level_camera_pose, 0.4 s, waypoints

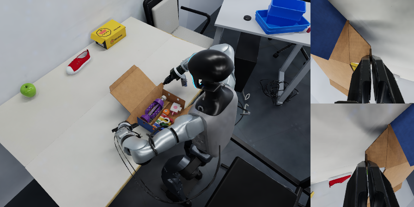R 58 901 806, -71 68 -17, -7 -31 -95, 2. L -136 901 539, -4 69 72, -88 31 -35, 2. Camera 958, 0 81 59, 100 0 0
R514725451429568483493469405002 L466725385496569572412531465002

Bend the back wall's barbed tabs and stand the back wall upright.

R516725450422561488497477403000 L468725384489562578408524468000
